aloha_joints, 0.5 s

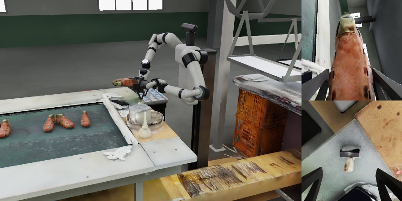R joints -44 84 -75 -137 -41 0 -61, 267 -192 83, 1 0 -100, 62 79 1, 75. L joints -9 49 -56 -138 103 -20 3, 404 -56 243, 74 -68 3, -11 -8 99, 60. Camera 913 1764 804, -32 -88 -34, -94 34 0
[-0.156, 0.852, -0.972, -2.405, 1.794, -0.347, 0.059, 0.67, -0.764, 1.468, -1.309, -2.396, -0.724, 0.003, -1.064, 0.83]

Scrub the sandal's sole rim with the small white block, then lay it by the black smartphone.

[-0.205, 0.853, -1.096, -2.448, 1.886, -0.501, 0.051, 0.21, -0.861, 1.431, -1.393, -2.343, -0.694, -0.001, -1.040, 0.84]
